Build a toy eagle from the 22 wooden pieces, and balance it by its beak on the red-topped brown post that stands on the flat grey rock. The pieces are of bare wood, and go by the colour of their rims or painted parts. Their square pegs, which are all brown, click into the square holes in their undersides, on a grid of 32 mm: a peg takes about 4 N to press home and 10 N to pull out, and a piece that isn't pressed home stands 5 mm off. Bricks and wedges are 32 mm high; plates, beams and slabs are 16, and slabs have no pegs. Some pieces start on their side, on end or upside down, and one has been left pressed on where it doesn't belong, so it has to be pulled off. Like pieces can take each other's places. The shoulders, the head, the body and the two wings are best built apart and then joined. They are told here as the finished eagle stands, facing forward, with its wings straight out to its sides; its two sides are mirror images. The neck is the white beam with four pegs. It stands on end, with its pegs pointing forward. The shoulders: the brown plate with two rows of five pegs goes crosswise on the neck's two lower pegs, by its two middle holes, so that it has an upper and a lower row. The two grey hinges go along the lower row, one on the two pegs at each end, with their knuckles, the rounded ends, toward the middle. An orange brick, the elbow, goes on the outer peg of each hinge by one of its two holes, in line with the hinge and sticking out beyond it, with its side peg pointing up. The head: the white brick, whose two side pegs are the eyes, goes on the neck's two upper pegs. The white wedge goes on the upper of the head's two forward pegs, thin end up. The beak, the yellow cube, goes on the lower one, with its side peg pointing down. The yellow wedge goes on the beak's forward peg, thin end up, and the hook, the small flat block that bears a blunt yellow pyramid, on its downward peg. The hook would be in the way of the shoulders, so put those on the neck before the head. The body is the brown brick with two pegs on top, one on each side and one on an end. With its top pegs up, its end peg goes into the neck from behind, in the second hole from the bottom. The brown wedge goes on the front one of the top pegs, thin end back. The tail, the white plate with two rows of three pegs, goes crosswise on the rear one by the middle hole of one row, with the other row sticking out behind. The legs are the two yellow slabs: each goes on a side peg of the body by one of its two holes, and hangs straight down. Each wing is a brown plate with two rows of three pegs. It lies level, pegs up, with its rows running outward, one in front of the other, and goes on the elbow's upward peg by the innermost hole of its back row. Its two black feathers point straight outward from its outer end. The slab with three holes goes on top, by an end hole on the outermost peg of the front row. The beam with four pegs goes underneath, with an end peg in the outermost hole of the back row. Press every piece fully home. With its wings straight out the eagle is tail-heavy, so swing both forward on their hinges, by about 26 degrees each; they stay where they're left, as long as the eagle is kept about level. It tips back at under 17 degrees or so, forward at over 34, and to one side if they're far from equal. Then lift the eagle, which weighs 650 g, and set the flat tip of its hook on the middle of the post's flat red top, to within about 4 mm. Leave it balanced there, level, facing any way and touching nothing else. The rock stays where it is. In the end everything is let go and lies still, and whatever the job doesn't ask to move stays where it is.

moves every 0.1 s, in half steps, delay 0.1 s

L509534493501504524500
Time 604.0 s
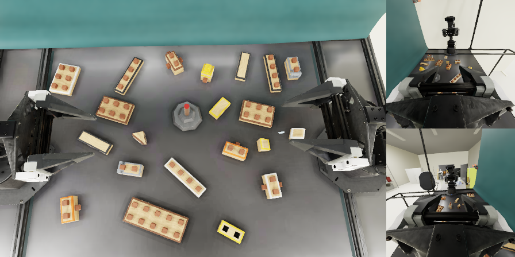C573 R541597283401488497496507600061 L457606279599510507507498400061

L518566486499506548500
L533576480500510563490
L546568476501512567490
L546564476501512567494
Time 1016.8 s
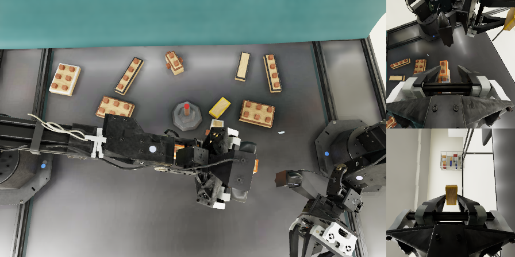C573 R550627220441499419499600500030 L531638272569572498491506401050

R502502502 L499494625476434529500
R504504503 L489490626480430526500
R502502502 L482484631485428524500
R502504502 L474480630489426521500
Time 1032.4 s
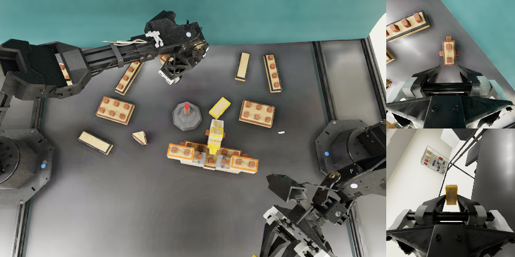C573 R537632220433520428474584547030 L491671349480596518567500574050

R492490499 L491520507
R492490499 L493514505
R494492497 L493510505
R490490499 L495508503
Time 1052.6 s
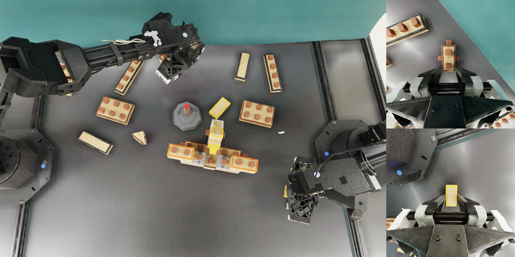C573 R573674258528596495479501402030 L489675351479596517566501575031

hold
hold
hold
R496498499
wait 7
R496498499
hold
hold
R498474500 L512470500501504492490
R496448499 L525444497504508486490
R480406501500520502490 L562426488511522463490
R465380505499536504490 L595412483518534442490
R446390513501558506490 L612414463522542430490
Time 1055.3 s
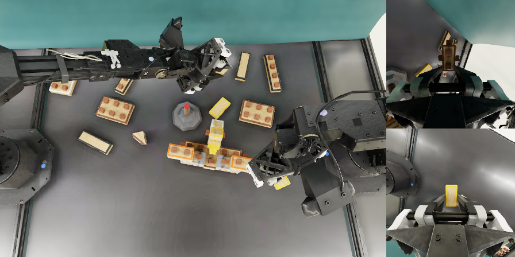C573 R548642269510597477407501463030 L523644334574558533551419528031

R435446562494580503490 L481358429530518425490
R440444567492580503490 L465380435532514432490
R442442571491580505490 L452402441529508437490
R445440575489580505490 L464460451520504456490
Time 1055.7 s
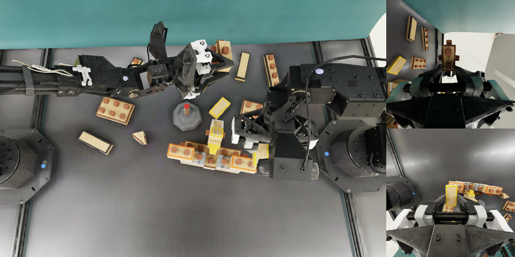C573 R538633280498596472401501512030 L521624324593517532515402509031

R450438582489580505490 L477514463511502475490
R456438585489580505490 L489540474505502491490
R462436590487580504490 L497554477
R467434592487578506490 L501542480
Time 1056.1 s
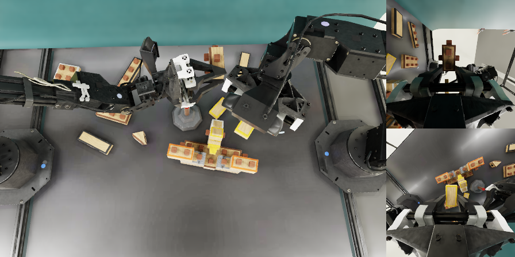C573 R530623296483594472423505563030 L517625318595500531499400503031

R473432595487578508490 L500538486
R479432596485580508490 L498524486
R483430599485580508490 L498522488
R487440597485574508490 L497514490
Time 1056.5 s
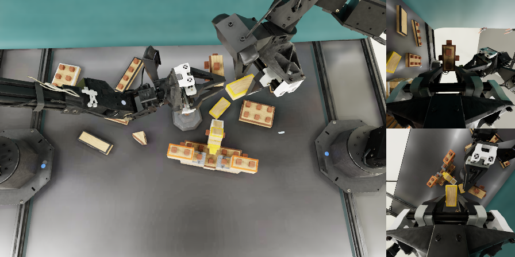C573 R527615310471592475456511589030 L518629317595500531499400503031

R489448593486568510490 L497508492
R477486564491544509490 L499506490
R465518536497522508490 L497510494
R464532509501506508490 L497508494
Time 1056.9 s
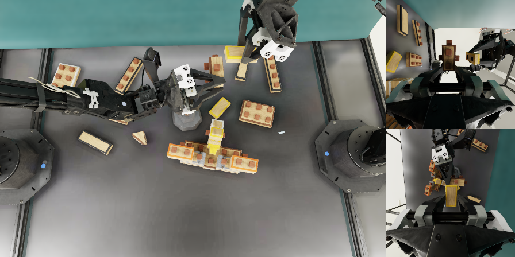C573 R525611324462590480490518598030 L518629317595500531499400503031

R472534496501502506490 L497506492
R482528487 L497508492
R485522488 L497506494
R489514492 L497508494
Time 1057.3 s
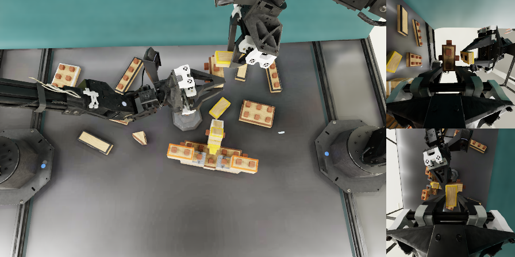C573 R521618324460590481491517598030 L518629317595500531499400503031

R491508495 L497508492
R494500497 L497508494
R496498497 L499506492
R496498497 L497506494
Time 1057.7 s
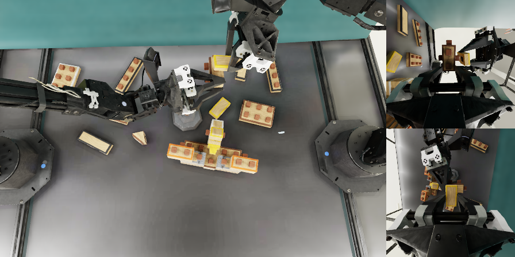C573 R520619323460590481492517598030 L518629317595500531499400503031

R494494497 L497506494
R495494495 L497508492
R494494497 L497508492
R495492495 L497508494
R494494497 L497506494
R495494495 L497506492
R496494497 L497506492
R496496497 L497508494
R496492499 L497508494
R495492495 L497508494
R496494497 L497506494
R496492497 L497504494
R495494495 L497508494
R496492499 L499506492
R496492497 L497506494
R495492495 L497508494
R497494495 L497508494
R494494497 L497506494
R495492495 L497506492
R496492499 L497508494
R496492497 L497508494
R494492499 L497506494
R496490501 L497508494
R497488510 L499504494
R496486516 L499504496
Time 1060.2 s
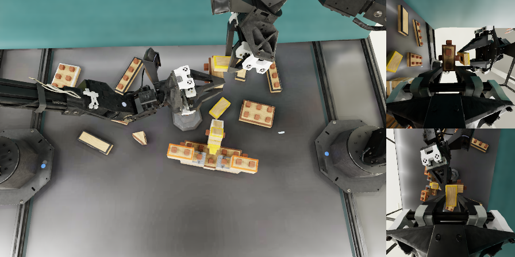C573 R520620323461590480491518598030 L518630317595500531499400503031

R494482517 L499506494
R493478523503502506490 L499506494
R497478524503504506490 L499506494
R494484515503502506490 L499504496
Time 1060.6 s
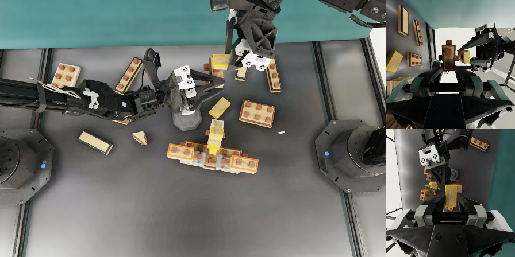C573 R520619325461590480491518598030 L518630317595500531499400503031

R495488507503502506490 L499506494
R492492501503502506490 L499506494
R488494496 L499502494
R493498495 L499502494
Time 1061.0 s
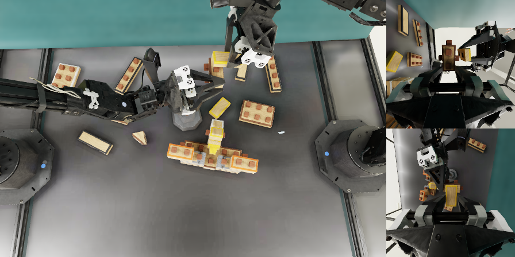C573 R520619326460590481492517598030 L518630317595500531499400503031

R493500491 L499506496
R497500495 L499504496
R497502495 L499506494
R498498500 L499504494
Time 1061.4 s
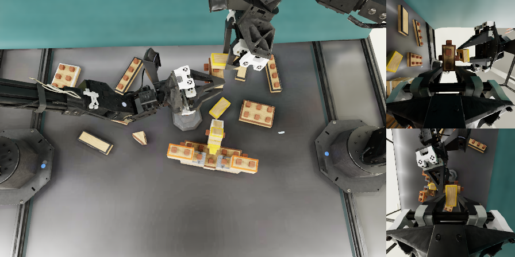C573 R519621326460590481492517598030 L518630317595500531499400503031

R496496497 L497502495
R496498497 L499506494
R496498497 L498506498
R496496497 L501502494
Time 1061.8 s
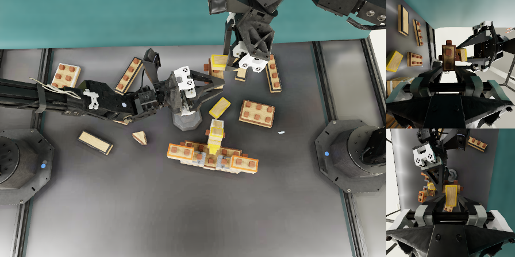C573 R520622326460590481493517598030 L518630316595501531500400503031

R496496497
R496496497
R497498495
R496498497
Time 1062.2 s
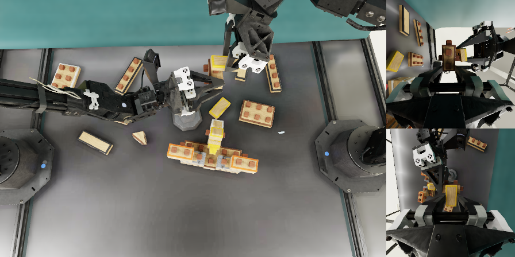C573 R519623326460590481493517598030 L517631316595501531500400503031

R498498498
R500500500500500500490 L500496498
L501494496
hold
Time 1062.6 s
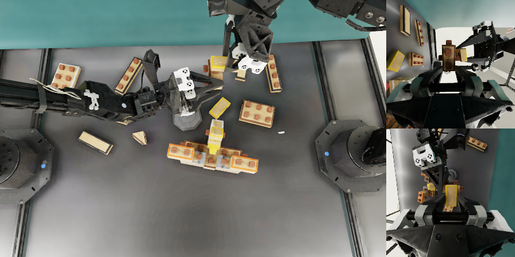C573 R519623325460590481492517598030 L517631316595501531501400503031

R498498502 L500494500
R497498504 L500492502
R497496504 L502492502
R497498495501500504490 L500494502
R494500487501498506490 L500492502
R493496479501498506490 L500490502
R493496477 L499494504
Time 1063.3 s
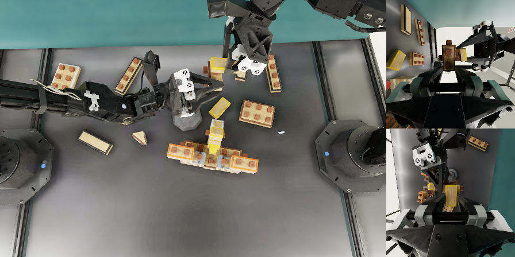C573 R519624325460590481492517598030 L517632316595502531501400503031

R493496477 L502490502
R491496481 L501490506
R490496486 L501492508
R487496490 L501488508
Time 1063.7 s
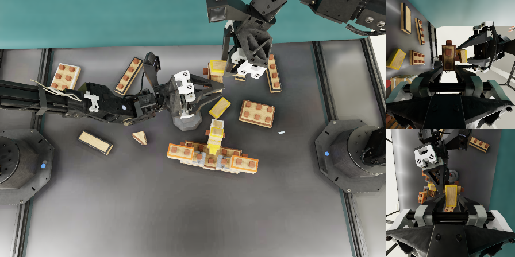C573 R519624323460589481492517598030 L517632315595502530501400503031

R485496492 L501486510
R485496492 L501490508
R483494490 L501486508
R484494488502498502490 L501486508
R485494490506500499490 L501486508
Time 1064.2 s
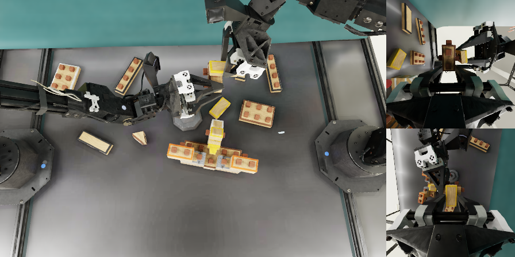C573 R518624323460590481492517598030 L517632315595502530501400503031

R487494488511500495490 L501484508
R487494488513498494490 L501486504
R486494486513498492490 L501486506
R487494488513498492490 L501484504
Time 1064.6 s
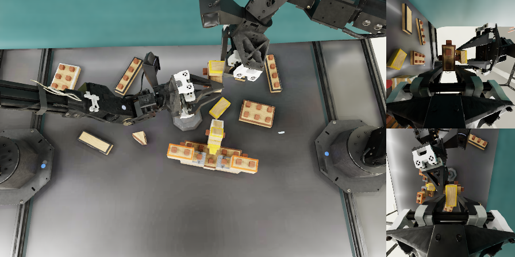C573 R518624323464593487494511599030 L517632315595502531502400503031

R487494488513498492490 L503482506
R487494488513498492490 L501486506
R489496490513496492490 L503484506
R491494493511498495490 L501484508
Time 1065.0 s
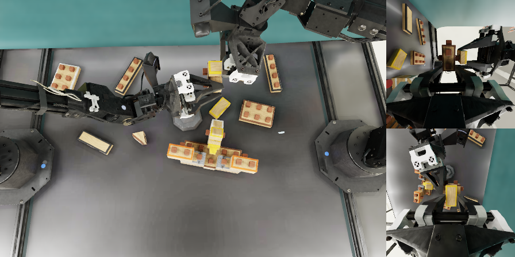C573 R518624323471596495495504600030 L517632315595503531502400503031

R492494497508500497490 L503486506
R496496501 L503482508
R496498501 L503480508
L503484506
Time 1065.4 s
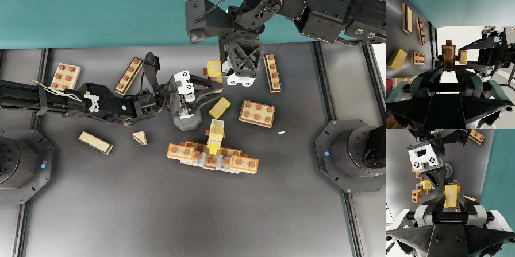C573 R518624323474597499494500600030 L517632315595503531502400503031

R498496502 L501486508
R496494501 L503482508
R498496502 L503484508
R500500500500500500490 L503484506
R500500500 L503484506
L503484506
L501484506
L501484506
L503484505
L501484506
L503486505
L501484504
L501484506
L501484504
L501484506
L503484506
L503484505
L501486504
L501488506
L501486506
L501486504
L501484504
L503484505
L503484505
L501484504
L501486504
L503486505
L503486505
L501486506
L501486506
L501488504
L503482505
R500504500 L501486504
R500506498 L501486504
R502512498 L503478505501498494490
R502516500499500496490 L504474503501498492490
R502516500 L503470505503498492490
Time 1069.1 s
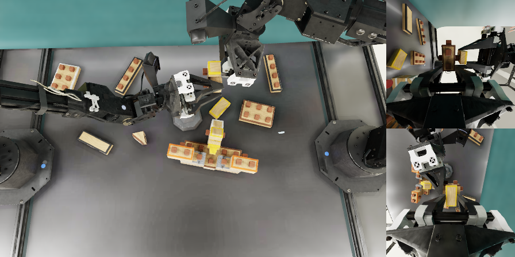C573 R518624323473596499495499600030 L517632315595503531502400503031

R502522498497500494490 L503468506503500492490
R504524499497500494490 L503458506504500488490
R502524500497500494490 L505458505504500488490
R504522501493498493490 L503460505503500490490
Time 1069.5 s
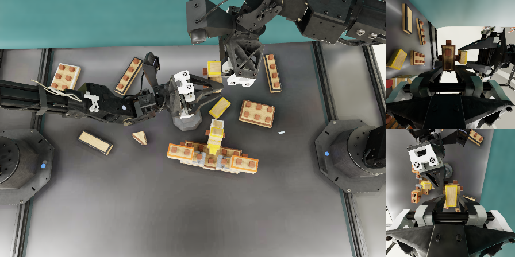C573 R518624323473596499495499600030 L517632315595503531502400503031

R502522500489500492490 L503458505503500490490
R502524502489500488490 L503458506504498488490
R502524500490500483490 L503454505504498488490
R502524500498498484490 L503454506504498488490
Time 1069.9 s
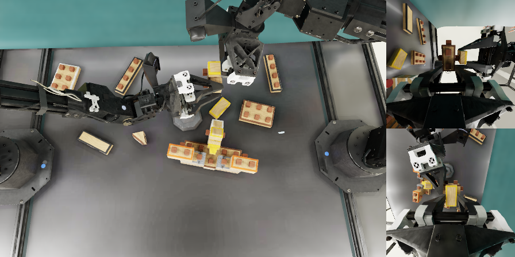C573 R518624323475597496495503600030 L517633315595503531502400503031

R502526498506498485490 L505450509504498486490
R502526498512498489490 L505452505506500489490
R500500500500500500490 L500500500500500500490
R500500500500500500490 L500500500
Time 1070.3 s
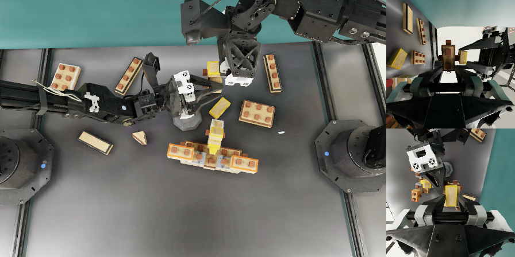C573 R518624323477597499494500600030 L517633315595503531502400504031

hold
R501504504
R504504503
R501504504
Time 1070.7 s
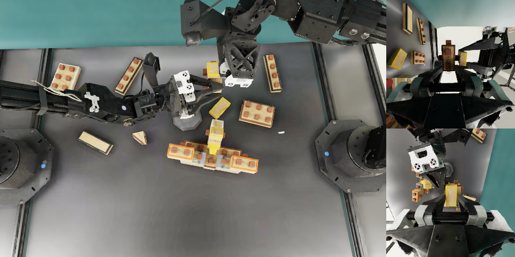C573 R517624323477597499494500600030 L517633315595503531502400504031

R501506504
R505482491507498491490
R506456483516498486490
R504430470525498483490 L499498504
R500414470530498484490
R497438479521498493490 L500504502
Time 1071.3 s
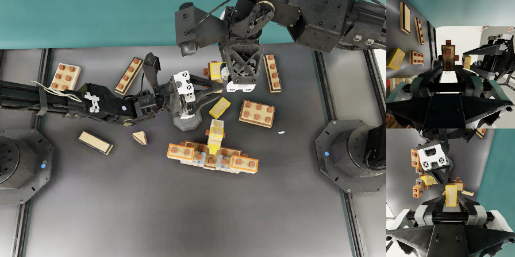C573 R519618319487599508492491599030 L517632315595501530500400503031

R497464495510502499490
R492492517506504503490 L497504504
R484506530506504501490
R486516528 L498504500
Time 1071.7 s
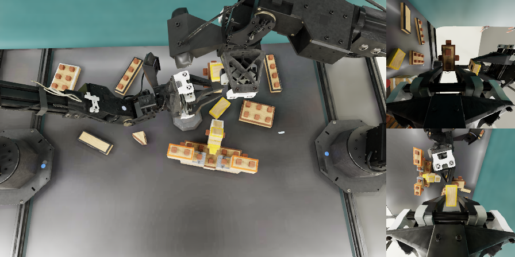C573 R518615316490599514490485598030 L517632315595501531500400503031

R492520529 L498504502
R498520526
R501518524
R503514521
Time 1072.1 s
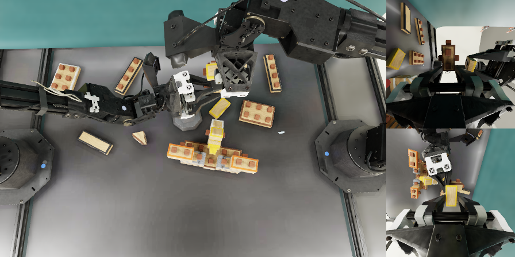C573 R517618318489598515491484598030 L517632315595501531500400503031

R502506518
R502504514
R502500514
R502500514
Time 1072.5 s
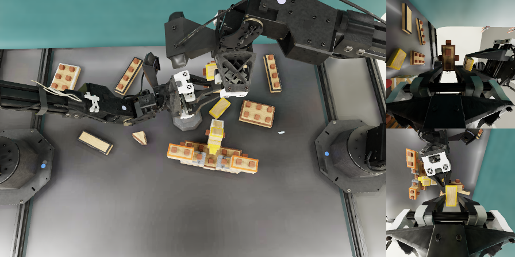C573 R517619319489598515491484598030 L517632315595502531501400503031

R502500512
R503500510
R501498510
R503498508
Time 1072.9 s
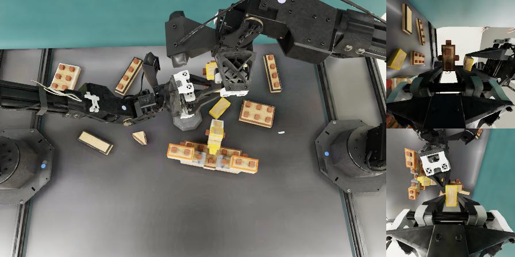C573 R517619320489598515491484598030 L517632315595502531501400503031

R501498508
R501498508
R501498508
R503498508
R501500508
R501498508
R501498506
R501498508
R499496506
R501498508
R501498506
R499500506
R501498504
R501498504
R501498506
R501498506
R499496506
R501498504
R499498504
hold
R499504508
R497506510500504502490
R497508510
R499510510
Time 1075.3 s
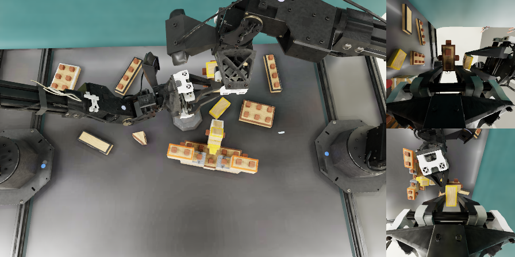C573 R517620321489598515492484598030 L517632315595502531501400503031

R501512506
R503510505
R500510502
R499504504
